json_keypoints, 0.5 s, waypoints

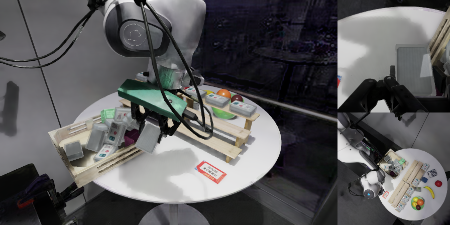R 454 -143 145, -12 24 -96, -41 87 27, 51. Camera 200 -490 453, 60 64 -49, 73 -69 -1
{"arm": {"points": [468.6, -172.4, 260.9, 468.8, -174.4, 135.7, 439.5, -112.2, 155.0]}}

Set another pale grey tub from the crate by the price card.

{"arm": {"points": [430.3, -224.7, 217.2, 476.7, -187.2, 111.8, 456.4, -162.8, 116.4]}}
